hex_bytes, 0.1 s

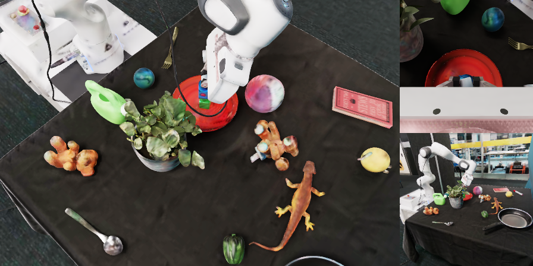R 13 622 475, -50 86 1, 0 -2 100, 19. Camera 758, 0 89 45, 100 0 0

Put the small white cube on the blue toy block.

7FB7FE7FE800800800FFF
